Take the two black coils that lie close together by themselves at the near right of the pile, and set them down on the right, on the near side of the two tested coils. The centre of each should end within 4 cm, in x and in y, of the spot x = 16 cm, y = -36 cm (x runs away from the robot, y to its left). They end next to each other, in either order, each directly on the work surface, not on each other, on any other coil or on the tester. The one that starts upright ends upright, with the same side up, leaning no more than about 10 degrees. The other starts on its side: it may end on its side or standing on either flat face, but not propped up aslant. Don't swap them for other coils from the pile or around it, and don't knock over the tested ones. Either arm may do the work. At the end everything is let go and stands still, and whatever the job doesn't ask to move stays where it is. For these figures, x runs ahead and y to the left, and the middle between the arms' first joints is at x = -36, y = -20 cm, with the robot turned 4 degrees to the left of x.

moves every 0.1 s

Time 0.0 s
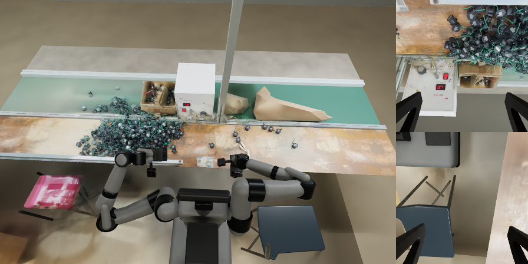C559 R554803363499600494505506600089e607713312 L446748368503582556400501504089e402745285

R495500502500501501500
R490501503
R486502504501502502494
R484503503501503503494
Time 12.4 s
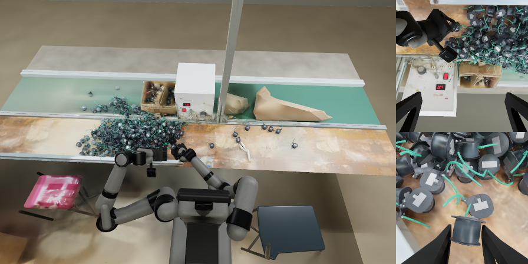C559 R457821408451574547569500572032e537784326 L446748368503582556400501504089e402745285

R502483500
R502485499
R502491499
R502493499
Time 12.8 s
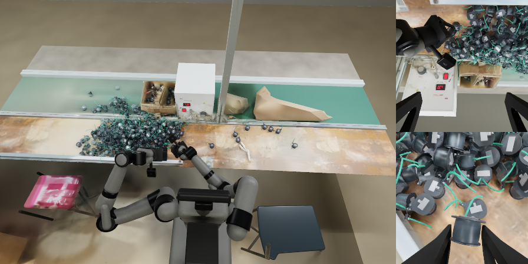C559 R458815408451573547569500572032e537783327 L446748368503582556400501504089e402745285

R503492498
R502494499
R501497499
R501501498
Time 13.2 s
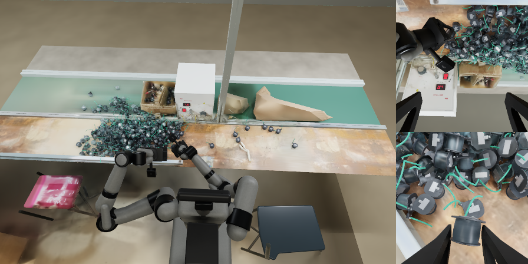C559 R459813408451573547569500572032e538783327 L446748368503582556400501504089e402745285

R501501498
R500501498
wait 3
R505500500
R510500500500499500500
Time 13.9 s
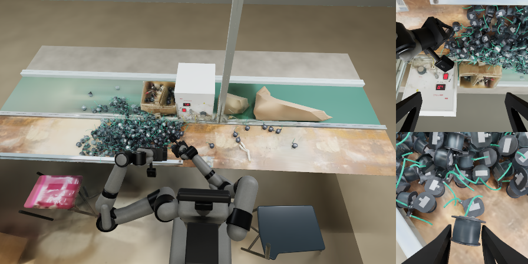C559 R460813407451573547569500572032e539783327 L446748368503582556400501504089e402745285

R514501502
R516501503500499500500
R517500503500498500500
R516500502
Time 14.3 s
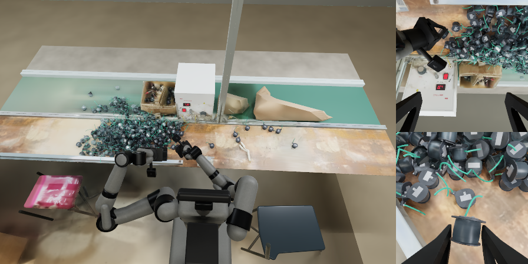C559 R465813408450573546567500574032e544784327 L446748368503582556400501504089e402745285

R516500503
R511501502
R511501502500499499500
R512500502500498500500
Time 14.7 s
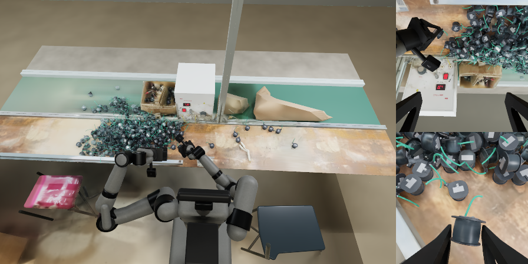C559 R470814408450574545566499575032e549784326 L446748368503582556400501504089e402745285

R516499503
R517500504500498500500
R516500502
R516499504
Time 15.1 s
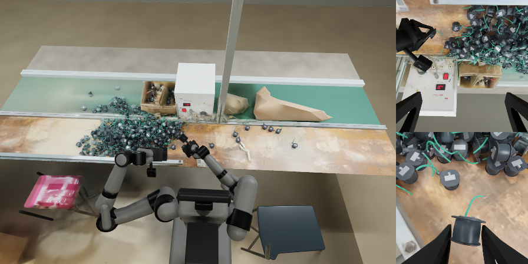C559 R477814408449574544565499576032e554783326 L446748368503582556400501504089e402745285

R512498503500499500500
R511499503500498500500
R513498504
R516499504501498500500
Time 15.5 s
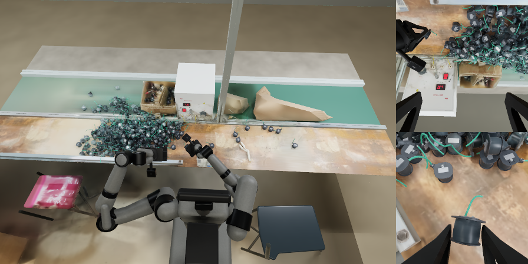C559 R481814408449574543563499577032e559782326 L446748368503582556400501504089e402745285

R515499503
R516499503500498501500
R516498504500498501500
R513499503
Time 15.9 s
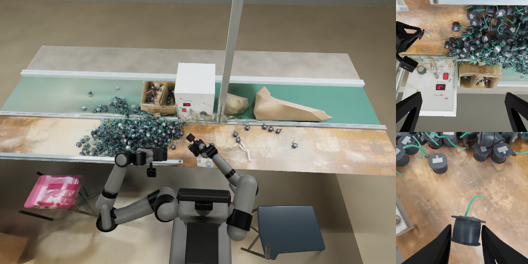C559 R487814409447574541561500579032e565781326 L446748368503582556400501504089e402745285

R512499503501498500500
R512498503
R516498505501498500500
R516499504
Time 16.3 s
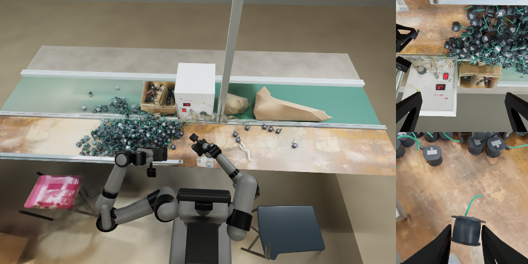C559 R493814409446574540559499581032e570779325 L446748368503582556400501504089e402745285

R515499503500498500500
R515499503500497500500
R512498503
R512498503
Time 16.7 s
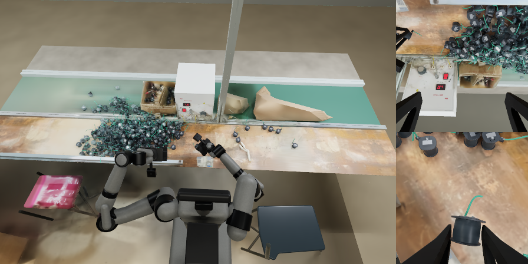C559 R498814409446575538557499582032e575777324 L446748368503582556400501504089e402745285

R512498503501498501500
R516499503500497501500
R517500503
R516498504501498500500
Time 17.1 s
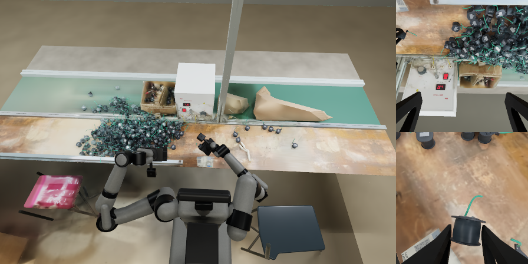C559 R504814410444574537555500584032e579775323 L446748368503582556400501504089e402745285

R515498503
R512498503501498500500
R512499502
R513499502500497501500
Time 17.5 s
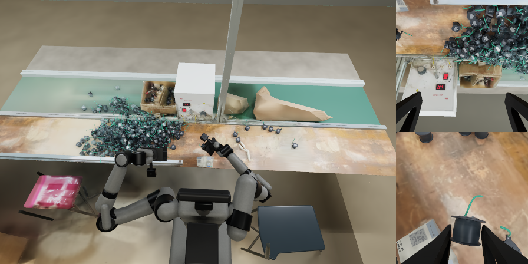C559 R508814410443574536552499585032e583773322 L446748368503582556400501504089e402745285

R516499503
R517500503500498500500
R515500503500498500500
R516499503500497500500
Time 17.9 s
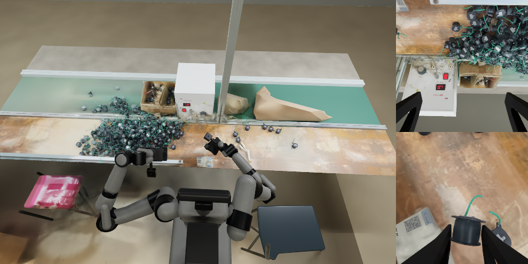C559 R514814410442574534550500587032e587771321 L446748368503582556400501504089e402745285

R513499503
R514500503
R514501502500498500500
R517501503
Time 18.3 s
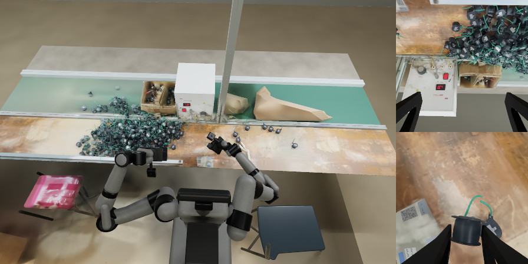C559 R519813411441574532547499588032e590768320 L446748368503582556400501504089e402745285

R518502502500498499500
R518501503
R517502502500498500500
R514501503
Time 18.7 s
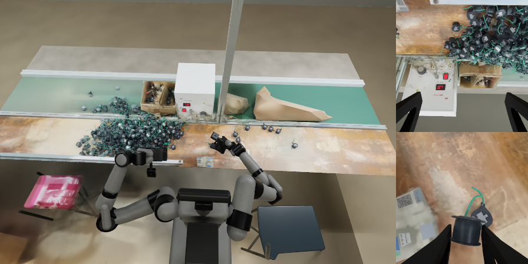C559 R525813411440574531545498589032e593766319 L446748368503582556400501504089e402745285

R515502502499499500500
R515501502499498500500
R518502503
R518502502500498500500
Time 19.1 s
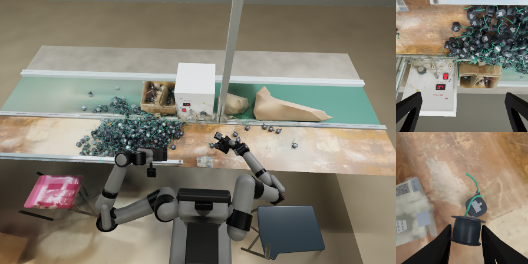C559 R530813411440574529543499590032e595764318 L446748368503582556400501504089e402745285

R517501502
R518502502500499500500
R514502501
R513503501499498500500
